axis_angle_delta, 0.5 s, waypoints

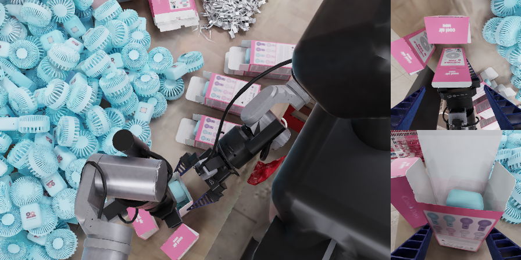R 250 141 75, 34 87 -35, 93 -36 0, 78. L 268 169 212, -6 -11 -99, 86 -51 0, 103. Camera 129 268 1113, 16 -27 -95, -86 -51 0

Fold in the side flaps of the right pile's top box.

right position: -0.1 -0.1 0.0; rotation: -0.86 0.21 -0.46 0.2; gripper: 3.7
left position: -1.7 -2.6 -4.0; rotation: -0.30 0.74 -0.60 0.6; gripper: 8.8
